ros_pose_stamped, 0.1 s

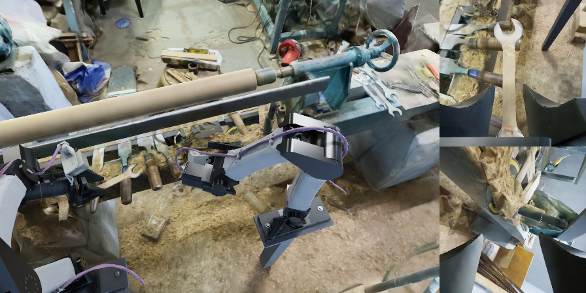R 232 -199 76, 79 -36 -49, 44 -22 87, 80. L 211 201 151, 17 -88 -45, -98 -18 -1, 40. Camera -208 -9 854, 52 -16 -84, -30 -95 0
right_pose: {position: {x: 0.2321, y: -0.1995, z: 0.0759}, orientation: {x: 0.731, y: 0.462, z: 0.277, w: 0.420}}
right_gripper: {position: 0.0802}
left_pose: {position: {x: 0.2106, y: 0.2013, z: 0.1514}, orientation: {x: 0.653, y: -0.548, z: 0.404, w: 0.331}}
left_gripper: {position: 0.0405}

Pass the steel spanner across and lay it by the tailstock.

right_pose: {position: {x: 0.2259, y: -0.1822, z: 0.0777}, orientation: {x: 0.809, y: 0.460, z: 0.267, w: 0.250}}
right_gripper: {position: 0.0798}
left_pose: {position: {x: 0.2066, y: 0.1676, z: 0.1528}, orientation: {x: 0.629, y: -0.571, z: 0.388, w: 0.357}}
left_gripper: {position: 0.0000}
